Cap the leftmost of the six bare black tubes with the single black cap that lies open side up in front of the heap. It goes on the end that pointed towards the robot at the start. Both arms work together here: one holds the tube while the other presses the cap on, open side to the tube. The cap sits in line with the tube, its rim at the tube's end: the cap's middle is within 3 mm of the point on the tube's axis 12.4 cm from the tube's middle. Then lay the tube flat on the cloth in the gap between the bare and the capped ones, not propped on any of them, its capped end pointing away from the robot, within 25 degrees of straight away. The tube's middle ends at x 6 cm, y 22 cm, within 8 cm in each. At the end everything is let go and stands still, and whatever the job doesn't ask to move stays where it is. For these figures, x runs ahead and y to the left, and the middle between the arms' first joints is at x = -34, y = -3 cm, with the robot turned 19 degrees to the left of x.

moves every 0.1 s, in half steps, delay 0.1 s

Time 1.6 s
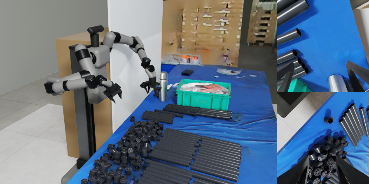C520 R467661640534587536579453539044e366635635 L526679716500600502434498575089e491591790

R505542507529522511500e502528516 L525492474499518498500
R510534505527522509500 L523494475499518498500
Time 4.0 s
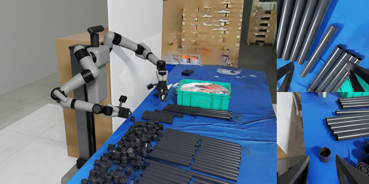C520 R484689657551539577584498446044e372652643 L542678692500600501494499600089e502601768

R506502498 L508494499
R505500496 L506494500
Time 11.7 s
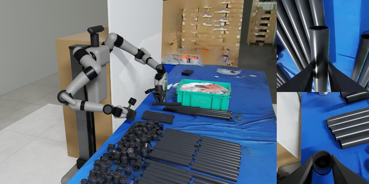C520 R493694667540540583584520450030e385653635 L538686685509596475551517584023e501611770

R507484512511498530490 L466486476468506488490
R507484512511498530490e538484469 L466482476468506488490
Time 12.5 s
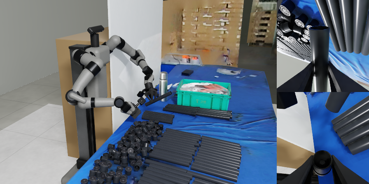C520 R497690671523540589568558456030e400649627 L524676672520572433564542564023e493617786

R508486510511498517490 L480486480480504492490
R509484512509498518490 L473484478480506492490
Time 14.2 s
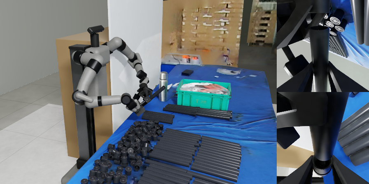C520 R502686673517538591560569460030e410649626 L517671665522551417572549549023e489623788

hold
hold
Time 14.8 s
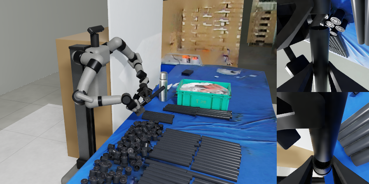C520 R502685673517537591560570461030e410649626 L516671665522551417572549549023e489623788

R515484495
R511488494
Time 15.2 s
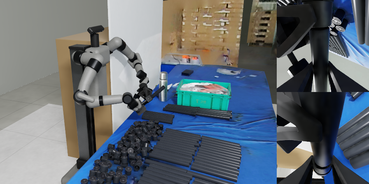C520 R504684673517536592560570461030e412648626 L516671665522550417572549549023e489623788

R506494498
R504494499
R504494499
R504494499
R504496499
R504496499
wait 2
R504496499
R507494495
R509492495
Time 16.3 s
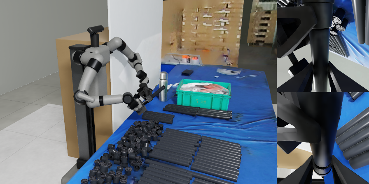C520 R505683673518536592560570461030e413648626 L516670665522550416572549549023e489623788

R508492497
R504494499
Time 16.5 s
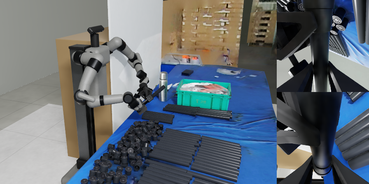C520 R505682672518536592560570461030e413648626 L517670664522550416572549549023e489623788

R506494498
R502498499
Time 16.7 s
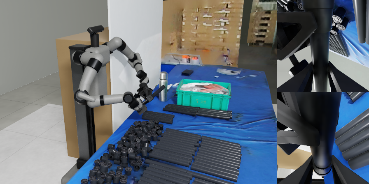C520 R506682672518536592559570461030e413648626 L517670664522550416572549549023e489623788

R499502503 L498504501
R496504501 L496504501
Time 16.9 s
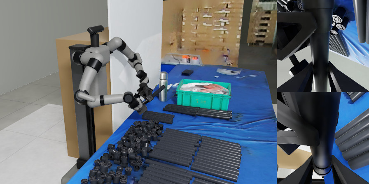C520 R506682672518536592559570461030e413648626 L517670664523550416572549549023e490623788

R494510502
R491512503
R492510503
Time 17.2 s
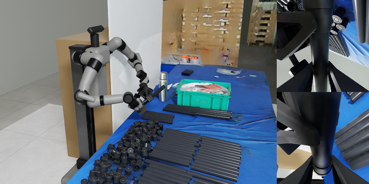C520 R505682672518535592560570461030e413648626 L516670664522550416572549549023e489623788

R494508502
R494508502
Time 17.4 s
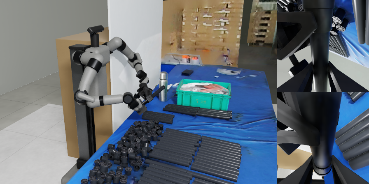C520 R505683672518535592560570462030e413648626 L516670665522550416572549549023e489623788

R494508502
R494506502
R494508502
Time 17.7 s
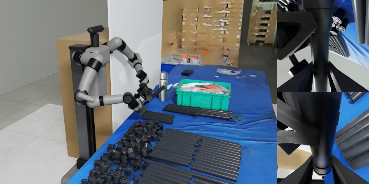C520 R505683672518535592560570461030e413648626 L516670665522550416572549549023e489623788

R496506501
R498504501
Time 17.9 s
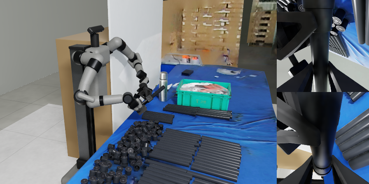C520 R505683673518535592560570461030e413648626 L516670665522550416572549549023e489623788

R498504501
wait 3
R500500500498500501526
R500500500498500501526
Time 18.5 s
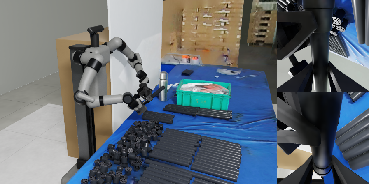C520 R505683673518535592560570461031e412649626 L516671665522550416572549549023e489623788

R500500500501500502522
R499504498 L504496499
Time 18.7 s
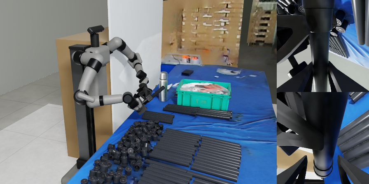C520 R505682673518535592561569461052e412649626 L516671665522551417572550549023e489623788

L504496499
L504496499
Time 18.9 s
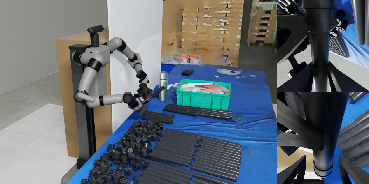C520 R505682673518535592560570461054e412648626 L516671665522551417572550549023e489623788

L504498499
R486498473
R472494446
R463486435
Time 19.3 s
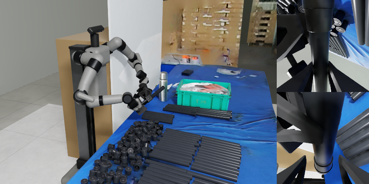C520 R504682670518535592560570461054e411647625 L516671665522551417572550549023e489623788

R456484444
R459482458
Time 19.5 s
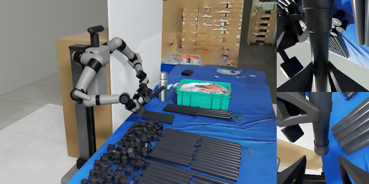C520 R500681662519536591559570460054e408644622 L516671665522551417572550549023e489623788

R460478459 L506502504505494507490
R455472459 L510504509509486514490
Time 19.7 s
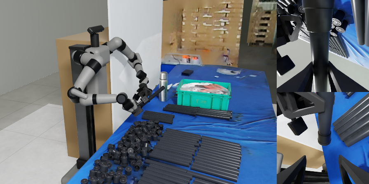C520 R497678657519536591559570460054e404642620 L516671665522551417571550550023e489623788

R454470455 L512504509512484515490
R468484476 L511492502505490507490
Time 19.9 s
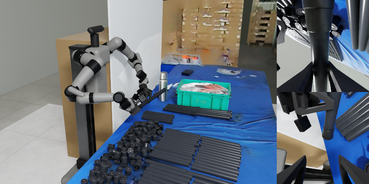C520 R493675652519536591560570460054e401639619 L516674666523556421564552556023e489623788

R466484476 L511490502505490507490
R460472466e467460485 L512494504509486512490
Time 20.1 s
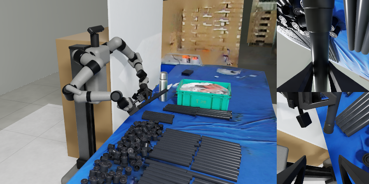C520 R490673649519536591559570460054e398636618 L517674667524559423561553559023e490622788

R455470453e462452482 L517494505511484513490
R467486474 L513490502505490507490
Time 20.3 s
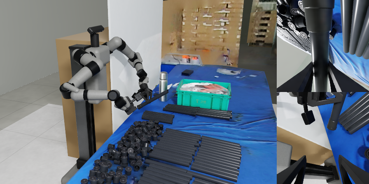C520 R486669645519536591560569460054e395633616 L518675668525564427554553565024e490622788

R482504496 L511492502508486510490
R492506507 L515496507513478519490
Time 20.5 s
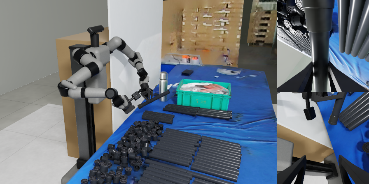C520 R484667642519537591560569460054e393630616 L519675669526567430549553569023e491621788

R498500505e499480492 L523490504514476520490
R497500503e498476490 L525490506514474520490
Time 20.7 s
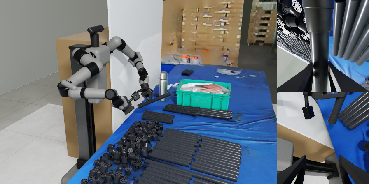C520 R484668642518536592560570461054e393630615 L520676670525573437539552576023e491620787

R497504499 L524496508516474520490
R499504498 L523498511516474520490
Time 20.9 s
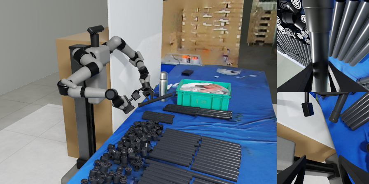C520 R483667643517535592560570462054e393628615 L522676671525579443528550582023e492620786

L524496508516474520490
L524496508516474522490
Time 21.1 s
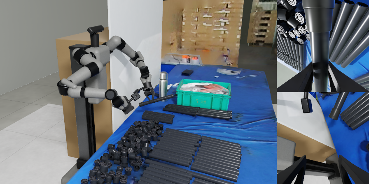C520 R483668643517535592560570462054e393628615 L524677673523584451516547587023e493620784

Re499478492 L524496508516474522490
Re500476489 L524496508516474520490
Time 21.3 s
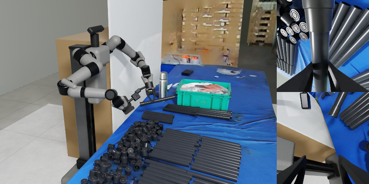C520 R484668642518535592560570461054e393627614 L526678674520589459503541591023e495620782

L522496507514474520490
L520496508515474522490
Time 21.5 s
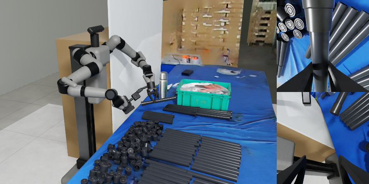C520 R484667642518536592560570461054e393625613 L528678676516593466492535593023e496620780

L522496509515474522490
L522496507514472520490
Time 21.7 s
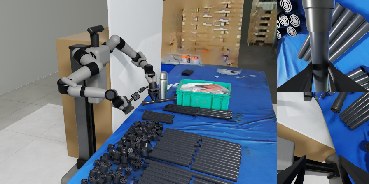C520 R483668642518536592560570461054e393625613 L530679677511596473480529594023e497620778

L520498508514472520490
Re500482494 L517498506514472520490
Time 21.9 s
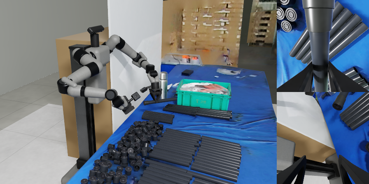C520 R483668642518535592560570461054e393625613 L532679679506598480468521592023e498620775

Re500482494 L522496507513472519490
L520496508513472519490
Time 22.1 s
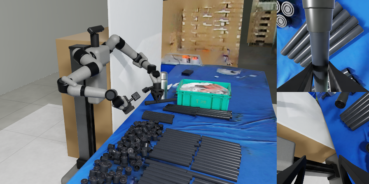C520 R484668642518535592560570461054e393624613 L533680680500599486457513589023e499621773

L520498508511470519490e517472470
L518498508511470519490e516464469
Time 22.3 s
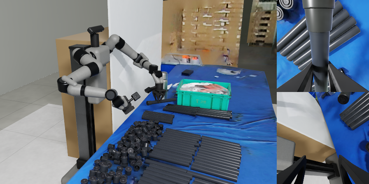C520 R483668642518536592560570461054e393623613 L535681682494599490447505585023e500620770

L522496509512470515490
L517498505511470517490
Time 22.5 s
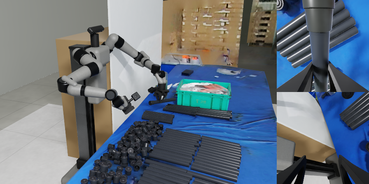C520 R483668642518536592560570461054e393623613 L538681683489599493437498578023e501617767

L511504507511468519490
Re501486496 L517500506510466516490e512468468
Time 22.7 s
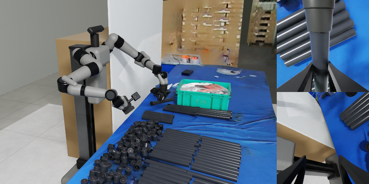C520 R483668642518535592560570461054e393623613 L539682685482598497429490570023e502616764

Re501484496 L517500506509466514490e512460468
L524496506510466509490
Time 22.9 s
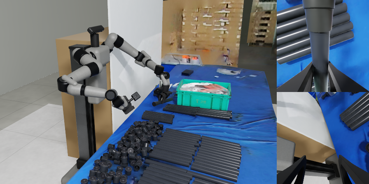C520 R484668642518535592560570461054e393622612 L540683686476597498422482560023e503614761

L518500504508466510490
L511504507507466512490
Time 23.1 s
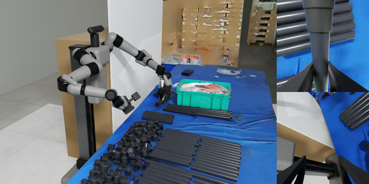C520 R484668642518536592560570461054e393621612 L543684688474596499416478549023e504612758

L514502508506464511490e504476471
L514506508508464510490e504472469
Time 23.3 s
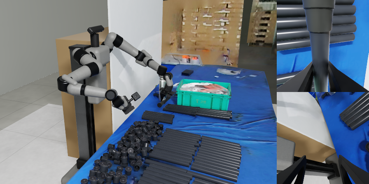C520 R483668642518536592560570461054e393621612 L544685689469595497411472537023e504612756

L522502507508464504490
L515502501505464502490
